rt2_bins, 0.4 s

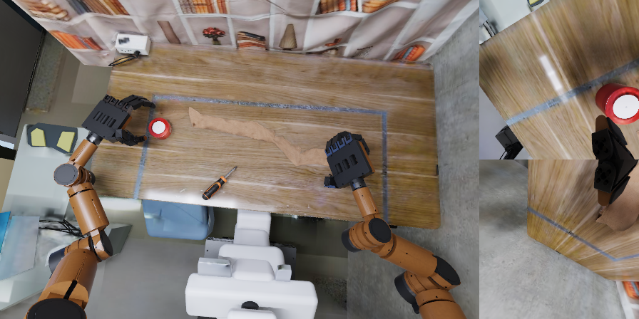R 613 -327 113, 8 -66 -74, -98 9 -20, 106, tips -95 -60 160, -144 -171 147, -119 -192 145, -37 -90 43, -19 -109 36. L 680 504 95, -10 -32 -94, 96 22 -18, 116, tips -95 58 161, -151 180 143, -128 202 139, -37 90 42, -19 109 35. Camera 408 75 1059, 18 2 -98, 9 -100 -1

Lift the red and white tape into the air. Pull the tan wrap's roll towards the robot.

0 123 121 109 128 128 128 77 128 128 128 128 128 128 128 128 128 128 128 128 128 128 128 130 126 110 128 128 128 61 128 128 128 128 128 128 128 128 128 128 128 128 128 128 128
